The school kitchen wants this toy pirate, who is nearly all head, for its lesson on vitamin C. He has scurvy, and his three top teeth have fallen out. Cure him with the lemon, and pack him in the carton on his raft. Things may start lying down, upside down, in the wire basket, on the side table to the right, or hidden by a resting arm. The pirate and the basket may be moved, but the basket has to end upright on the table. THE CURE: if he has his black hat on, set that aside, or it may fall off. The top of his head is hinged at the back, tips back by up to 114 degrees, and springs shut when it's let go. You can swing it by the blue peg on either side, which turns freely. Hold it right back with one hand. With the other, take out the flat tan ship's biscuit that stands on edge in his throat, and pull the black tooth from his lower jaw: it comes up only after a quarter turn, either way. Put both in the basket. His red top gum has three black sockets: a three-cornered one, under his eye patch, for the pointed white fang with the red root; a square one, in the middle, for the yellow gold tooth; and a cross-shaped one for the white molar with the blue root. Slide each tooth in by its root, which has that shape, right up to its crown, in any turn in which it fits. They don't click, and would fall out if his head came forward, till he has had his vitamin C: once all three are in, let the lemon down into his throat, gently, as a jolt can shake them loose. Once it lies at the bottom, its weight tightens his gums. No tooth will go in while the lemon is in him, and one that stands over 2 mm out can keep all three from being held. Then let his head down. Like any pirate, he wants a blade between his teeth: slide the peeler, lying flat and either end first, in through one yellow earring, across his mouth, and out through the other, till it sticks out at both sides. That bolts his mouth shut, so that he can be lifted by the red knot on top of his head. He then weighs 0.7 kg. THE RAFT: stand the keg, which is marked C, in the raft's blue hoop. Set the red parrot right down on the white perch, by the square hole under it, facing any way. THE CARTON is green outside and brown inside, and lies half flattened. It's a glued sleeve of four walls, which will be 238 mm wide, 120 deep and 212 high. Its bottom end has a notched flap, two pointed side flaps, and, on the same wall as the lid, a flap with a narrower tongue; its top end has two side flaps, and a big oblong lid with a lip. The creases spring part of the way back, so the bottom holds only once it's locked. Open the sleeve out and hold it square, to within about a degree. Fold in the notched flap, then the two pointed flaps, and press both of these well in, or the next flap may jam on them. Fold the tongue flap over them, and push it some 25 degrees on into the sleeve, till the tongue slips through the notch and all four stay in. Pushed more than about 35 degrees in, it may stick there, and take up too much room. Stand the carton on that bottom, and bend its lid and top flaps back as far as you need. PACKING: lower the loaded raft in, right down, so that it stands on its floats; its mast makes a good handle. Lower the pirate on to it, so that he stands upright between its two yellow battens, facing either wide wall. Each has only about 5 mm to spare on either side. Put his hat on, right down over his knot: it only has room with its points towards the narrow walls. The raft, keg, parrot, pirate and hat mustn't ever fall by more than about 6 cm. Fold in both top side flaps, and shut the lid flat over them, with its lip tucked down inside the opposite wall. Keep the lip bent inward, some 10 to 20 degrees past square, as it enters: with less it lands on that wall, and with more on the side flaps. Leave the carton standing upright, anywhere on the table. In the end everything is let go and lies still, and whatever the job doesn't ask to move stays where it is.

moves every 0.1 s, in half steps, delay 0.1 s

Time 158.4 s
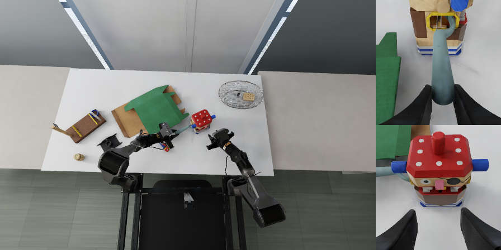C571 R540735320461564566587502550046 L491756328573558537546499411024

L553502530
L550504529
L541502525
L535502521
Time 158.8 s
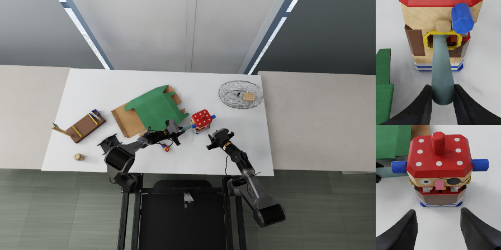C571 R540735320461564566587502550046 L500756332573558537546499411024

L531502520
L530502518
L528502519
L526500517
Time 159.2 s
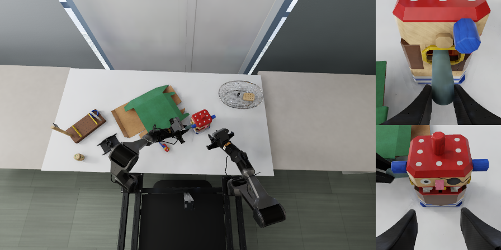C571 R540735320461564566587502550046 L505756335573558537546499411024

L521500515
L512500511
L511500507
L511500507
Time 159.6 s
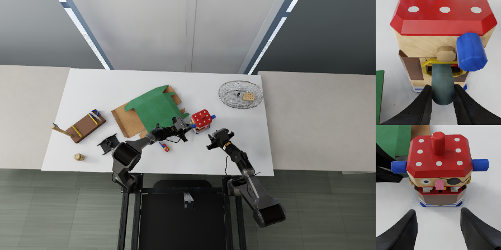C571 R540735320461564566587502550046 L508756337573558537547499412024

L515500508
L515500508
L513500509
L508502506
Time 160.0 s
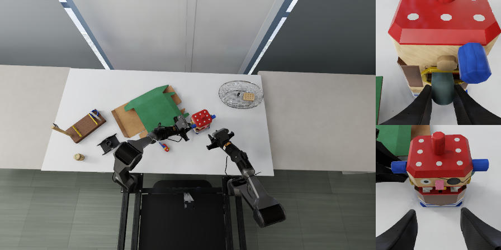C571 R540735320461564566587502550046 L511756338573558537547498412024

L503502503
hold
hold
hold
L500500500500498500516
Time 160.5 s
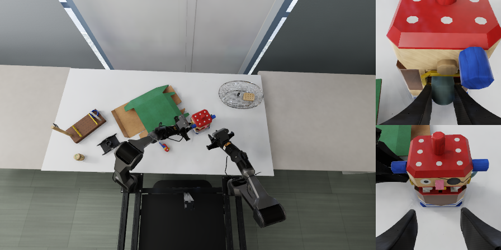C571 R540735320461564566587502550046 L511756338572558537547498412024

L500500500500498500516
L498500501500498500513
hold
hold
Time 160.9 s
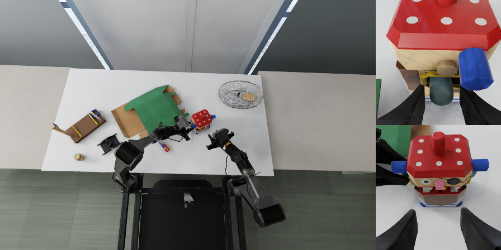C571 R540735320461564566587502550046 L511756338572558538547498412038

hold
L471494488
L446488474
L448486472
L439484470507502504500
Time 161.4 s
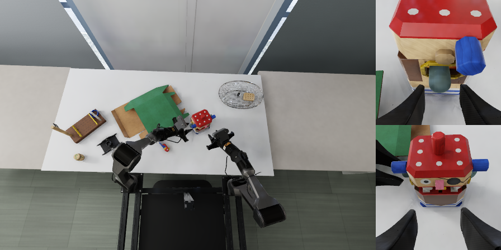C571 R540735320461564566587502550046 L506755335572559538548498413038

L435482463515506510500
L449488469515506508500
L465494475521508515510
L475500480529508521510
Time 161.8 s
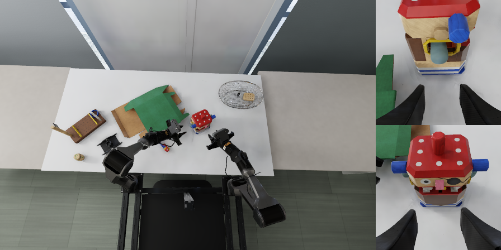C571 R540735320461564566587502550046 L498753331570559540545507411043

L475502480535510527506
L477506478535510533500
L476508476532514537500
L476508476530514539500
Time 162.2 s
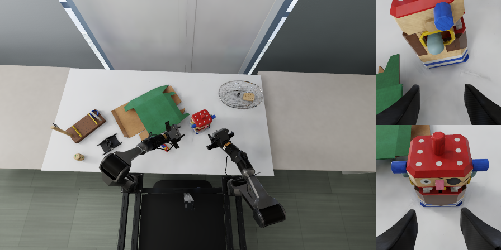C571 R540735320461564566587502550046 L495753327561562549534535413048

L476510474526516538500
L473512471523518541500
L476510474512512532500
L479510479501506525500
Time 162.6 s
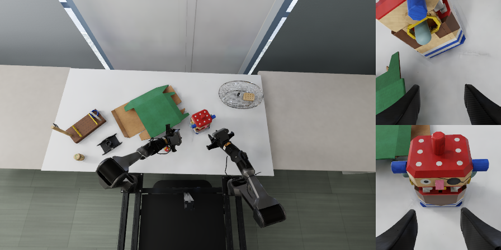C571 R540735320461564566587502550046 L492754324554567551519549415048

L477512473491502528500
L473512466486502537500
L474508468487504539500
L475506472488504537500
